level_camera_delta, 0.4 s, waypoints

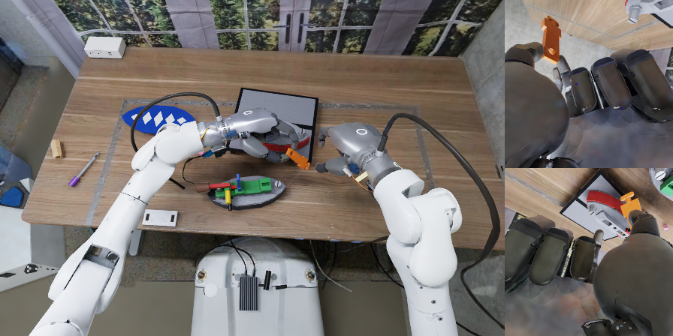R 155 614 317, -14 98 15, -22 12 -97, 42, tips -71 -138 228, -69 -191 229, -31 -144 132, -12 -150 119, 3 -158 114. L 81 633 336, 66 66 -35, 57 -14 81, 19, tips -64 150 219, -64 178 220, -29 146 128, -12 151 120, 5 160 111. Camera 855, -1 91 42, 100 2 0

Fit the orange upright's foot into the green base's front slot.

R502491499500500500502t500500500i500500500r500500500 L469514511528537528481r500500500
